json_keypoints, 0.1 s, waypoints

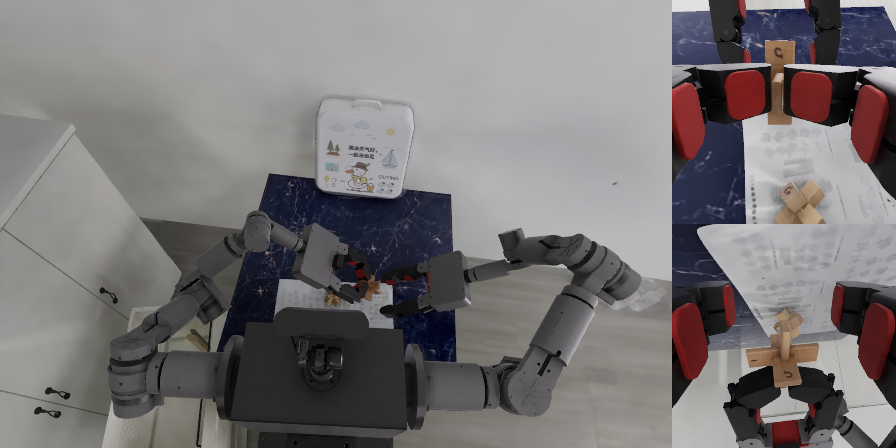R 356 -193 74, 0 78 -63, -99 8 10, 106. L 363 -124 133, -12 -74 -66, -98 19 -3, 1. Camera -156 -29 1333, 54 2 -84, 4 -100 1
{"right": {"points": [356.1, -286.5, 149.5, 418.8, -198.5, 67.7, 293.9, -188.1, 80.1]}, "left": {"points": [377.6, -35.3, 212.4, 352.8, -122.1, 132.6, 373.7, -126.1, 133.4]}}

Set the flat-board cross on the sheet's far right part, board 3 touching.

{"right": {"points": [354.4, -308.1, 139.3, 416.7, -219.9, 57.4, 291.8, -210.2, 69.5]}, "left": {"points": [377.3, -35.5, 212.7, 353.4, -122.2, 132.6, 373.0, -126.0, 133.4]}}
